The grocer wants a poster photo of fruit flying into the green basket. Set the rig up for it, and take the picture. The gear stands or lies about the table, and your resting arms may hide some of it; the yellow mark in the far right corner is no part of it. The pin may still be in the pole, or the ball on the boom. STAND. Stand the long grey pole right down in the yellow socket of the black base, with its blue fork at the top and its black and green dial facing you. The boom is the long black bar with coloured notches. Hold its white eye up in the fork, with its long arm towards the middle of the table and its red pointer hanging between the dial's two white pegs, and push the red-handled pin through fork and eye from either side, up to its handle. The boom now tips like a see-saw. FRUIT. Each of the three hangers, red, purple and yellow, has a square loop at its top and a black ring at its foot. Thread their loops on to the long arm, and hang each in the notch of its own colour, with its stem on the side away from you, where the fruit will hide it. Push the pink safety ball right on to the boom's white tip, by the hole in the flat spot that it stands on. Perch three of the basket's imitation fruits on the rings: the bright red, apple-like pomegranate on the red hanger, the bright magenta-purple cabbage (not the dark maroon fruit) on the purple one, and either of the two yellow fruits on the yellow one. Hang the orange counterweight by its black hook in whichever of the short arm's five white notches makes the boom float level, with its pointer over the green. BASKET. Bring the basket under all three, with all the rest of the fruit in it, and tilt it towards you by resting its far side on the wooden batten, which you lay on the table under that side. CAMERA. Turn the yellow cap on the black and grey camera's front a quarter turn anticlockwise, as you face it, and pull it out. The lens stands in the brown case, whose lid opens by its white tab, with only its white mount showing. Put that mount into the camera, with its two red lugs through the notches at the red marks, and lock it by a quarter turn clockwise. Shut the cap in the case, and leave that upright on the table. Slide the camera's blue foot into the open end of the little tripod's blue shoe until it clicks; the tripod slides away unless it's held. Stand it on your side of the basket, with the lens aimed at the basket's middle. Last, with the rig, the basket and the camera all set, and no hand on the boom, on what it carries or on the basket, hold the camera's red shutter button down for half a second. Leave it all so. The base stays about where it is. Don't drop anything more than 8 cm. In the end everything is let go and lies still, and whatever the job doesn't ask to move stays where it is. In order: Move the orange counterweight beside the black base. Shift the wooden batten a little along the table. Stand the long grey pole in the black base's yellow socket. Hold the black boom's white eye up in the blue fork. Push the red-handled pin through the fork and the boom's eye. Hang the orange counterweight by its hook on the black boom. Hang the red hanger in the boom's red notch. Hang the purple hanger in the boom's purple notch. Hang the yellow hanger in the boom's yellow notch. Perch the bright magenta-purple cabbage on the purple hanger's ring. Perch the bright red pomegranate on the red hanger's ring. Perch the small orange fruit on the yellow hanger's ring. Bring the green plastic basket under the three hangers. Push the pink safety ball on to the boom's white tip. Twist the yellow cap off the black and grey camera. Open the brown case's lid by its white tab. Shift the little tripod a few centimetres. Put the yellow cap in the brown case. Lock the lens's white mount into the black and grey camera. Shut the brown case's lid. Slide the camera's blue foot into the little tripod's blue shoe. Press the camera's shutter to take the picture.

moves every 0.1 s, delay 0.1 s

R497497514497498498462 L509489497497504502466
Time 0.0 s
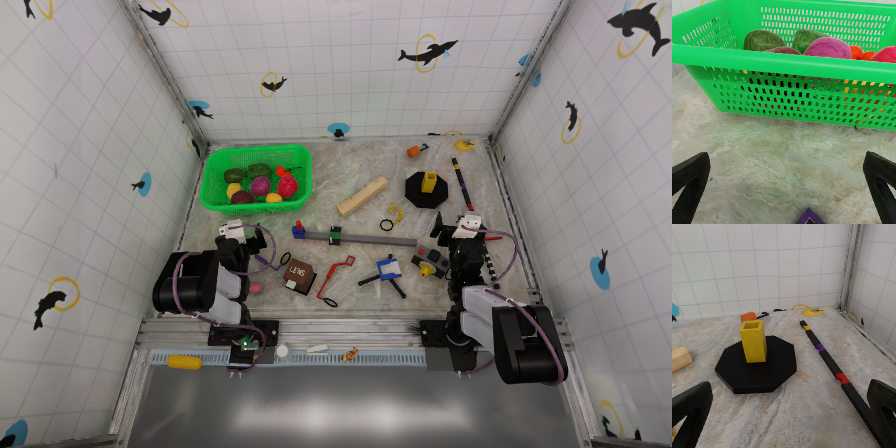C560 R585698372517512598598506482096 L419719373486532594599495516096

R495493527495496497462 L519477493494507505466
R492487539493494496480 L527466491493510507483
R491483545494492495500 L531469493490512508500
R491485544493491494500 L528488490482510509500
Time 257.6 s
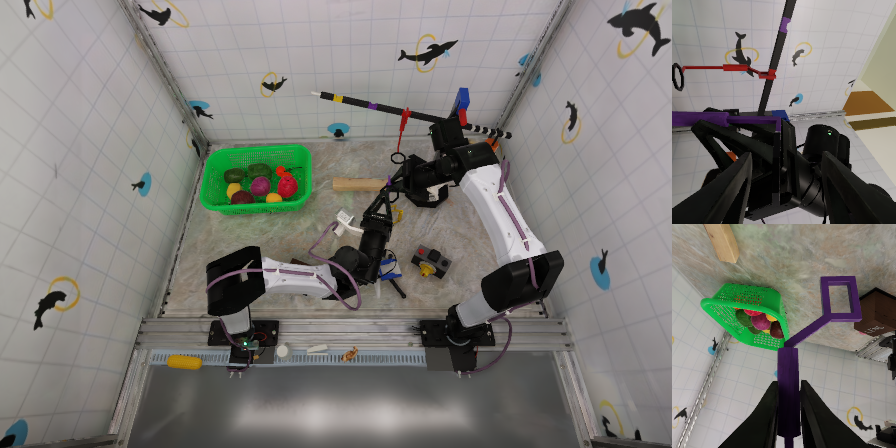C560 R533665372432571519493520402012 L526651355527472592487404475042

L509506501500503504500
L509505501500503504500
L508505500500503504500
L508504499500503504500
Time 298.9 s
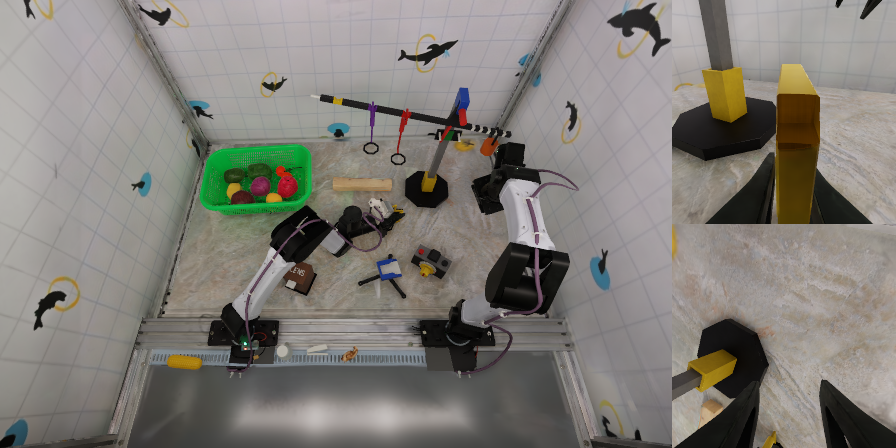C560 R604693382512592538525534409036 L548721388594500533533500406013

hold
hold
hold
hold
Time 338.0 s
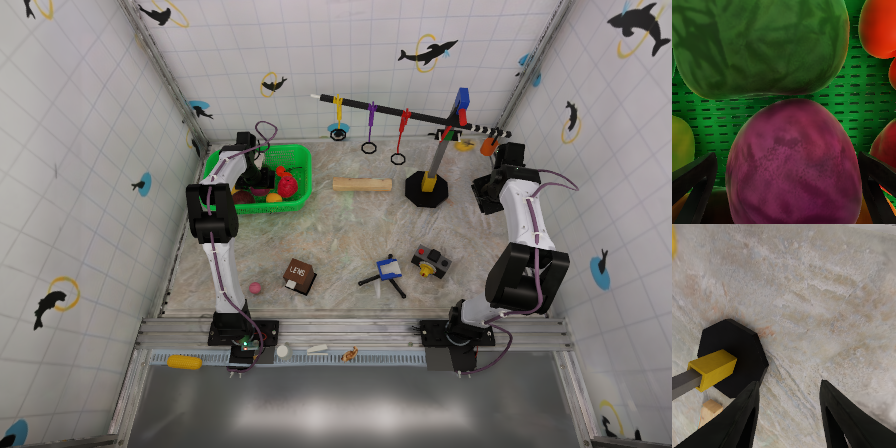C560 R604693382512592538525534409036 L426723418500596526600500501086

L500500499500499500492
L500500499499499500492
L500499499499499500492
L500499499499499500492
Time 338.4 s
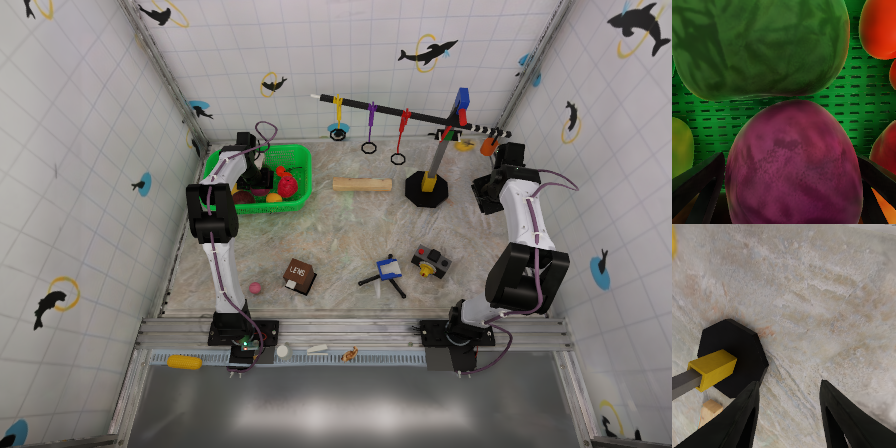C560 R604693382512592538525534409036 L426723418500596527600500501075

L500499499499500500492
L500499499499500500492
L500499499499500500495
L500499500500500500495
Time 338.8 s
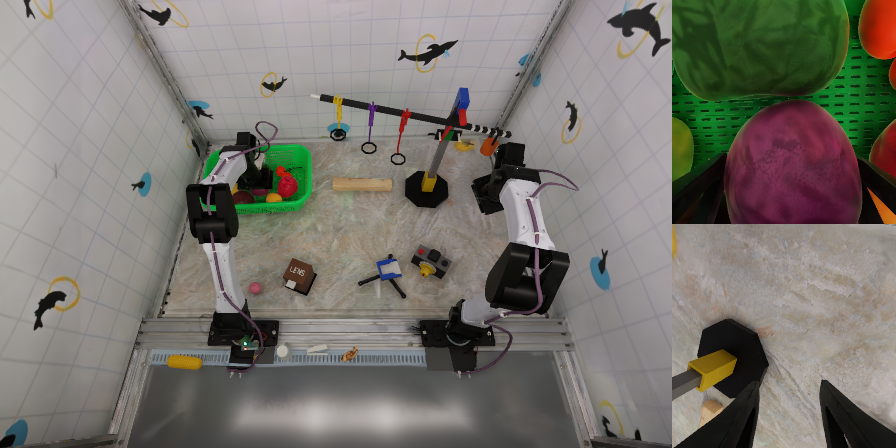C560 R604693382512592538525534409036 L426723418500596527600500501072

L500499500500500500506
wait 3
L500486498
L501472495501500500500
L501459492
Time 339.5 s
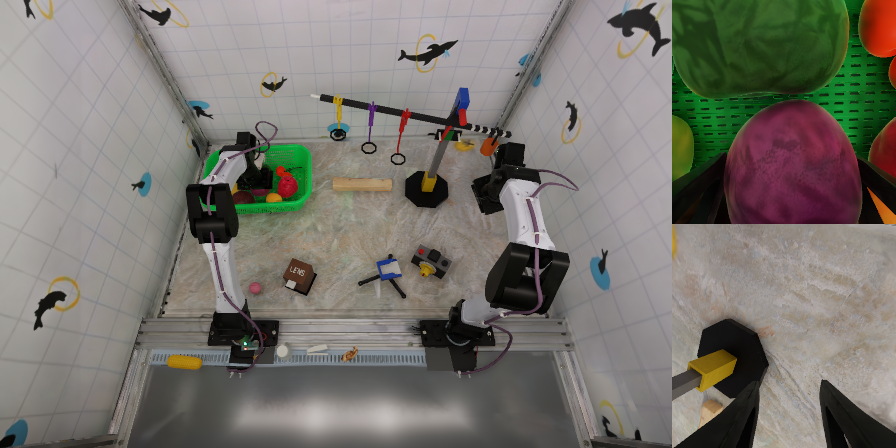C560 R604693382512592538525534409036 L426723418500597525600500501072

L502449489
L507436488507501500500
L513424487510502500500
L524416486515503500500
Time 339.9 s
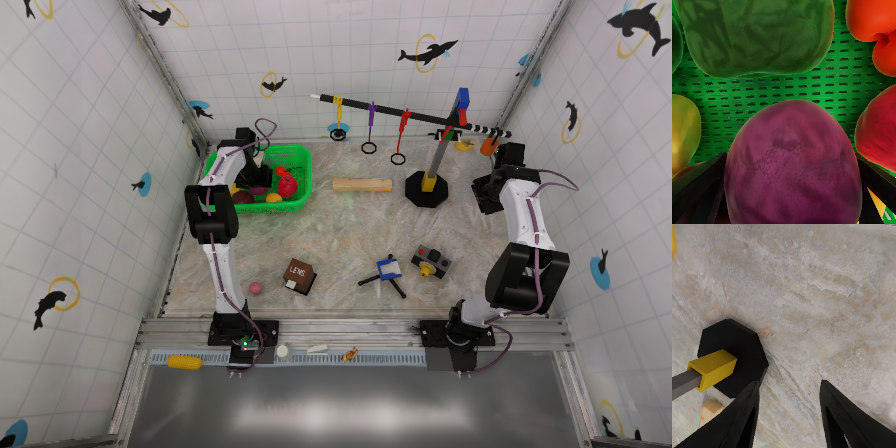C560 R604693382512592538525534409036 L428714414501597523600500499072

L519431491514502500500
L524435490516503500500
L528439487517502501500
L535435483519502501500
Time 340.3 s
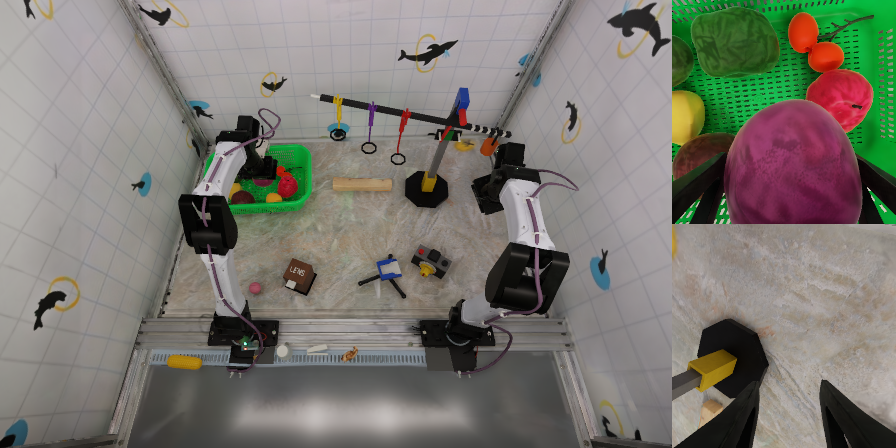C560 R604693382512592538525534409036 L436699412503595532600499494072

L542428482521500501500
L541423484524498501500
L538426484524493501500
L536428484524489501500
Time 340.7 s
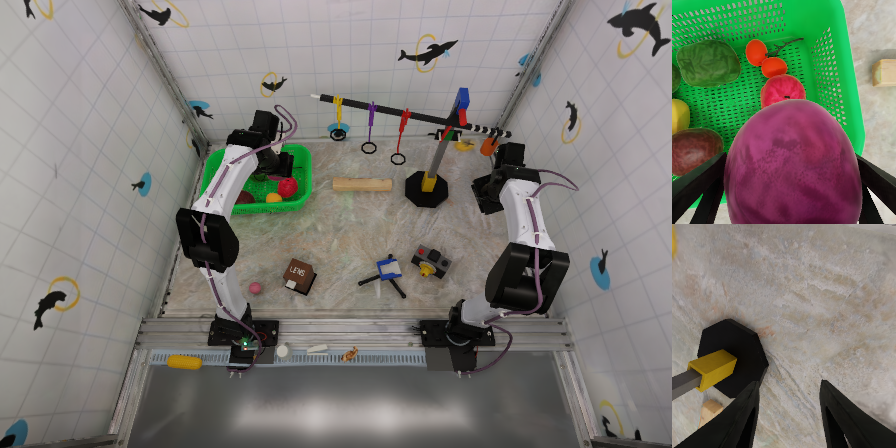C560 R604693382512592538525534409036 L452684405504589545599502488072

L537430485526486501500
L537428486528484500500
L531433487528484500500
L524438490528485499500
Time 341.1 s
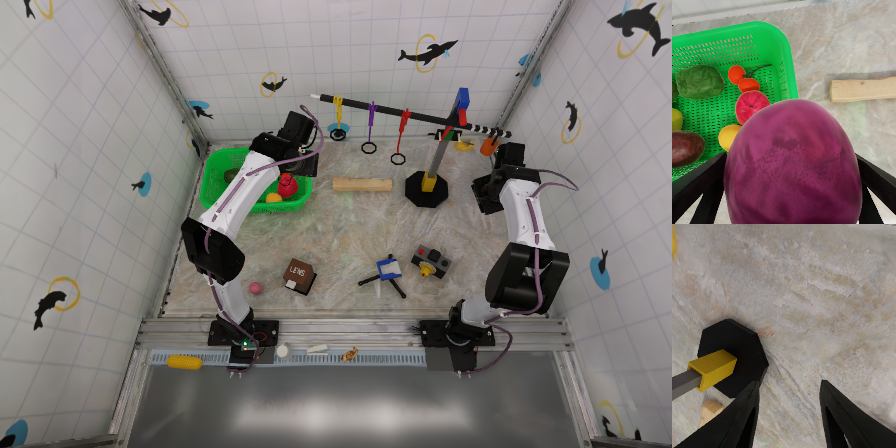C560 R604693382512592538525534409036 L473670398499579561599508492072

L518444493527485499500
L518448495527488498500
L523449497529490496500
L526453499529492495500
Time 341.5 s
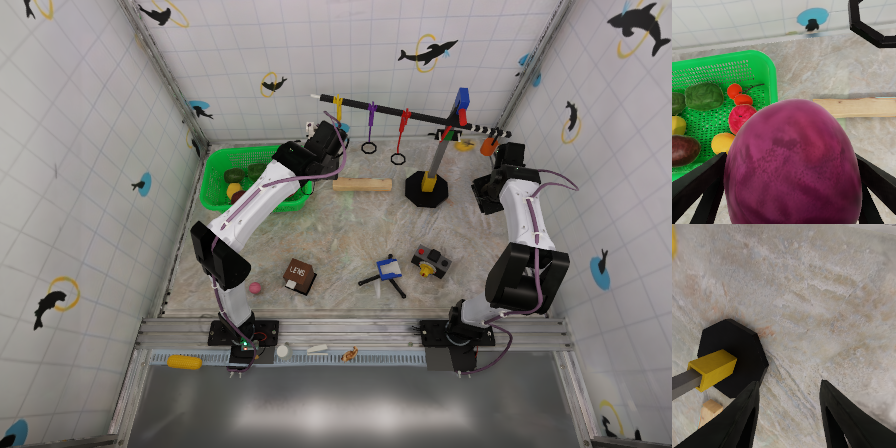C560 R604693382512592538525534409036 L483665394493570571599512498072

L529457500528494493500
L530463501527496493500
L531468501526497493500
L533470502525499491500
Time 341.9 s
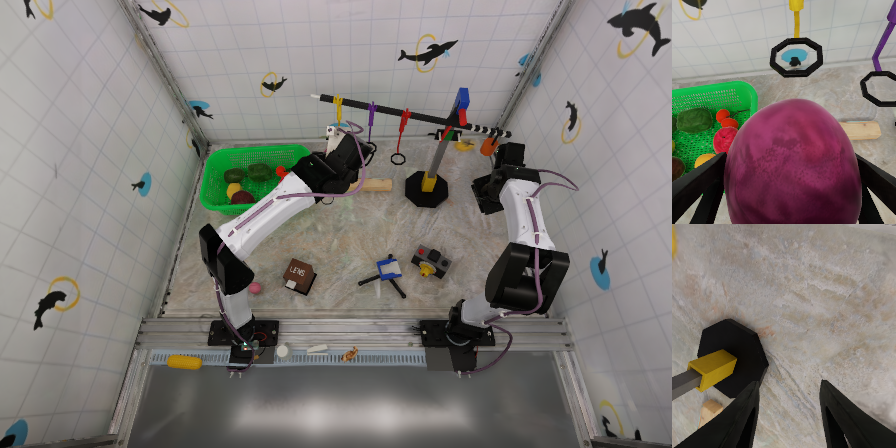C560 R604693382512592538525534409036 L496659391496555583599512498072

L535469504524501490500
L535471506522501490500
L535472512521502490500
L537477517520503490500
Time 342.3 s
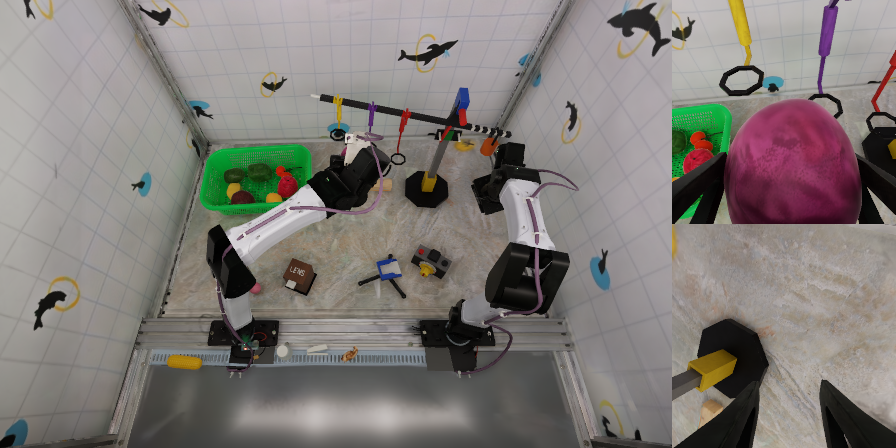C560 R604693382512592538525534409036 L509656390504541591600506493072

L527484527516501492500
L516487535513499493500
L506487538510498494500
L500481538510498493500
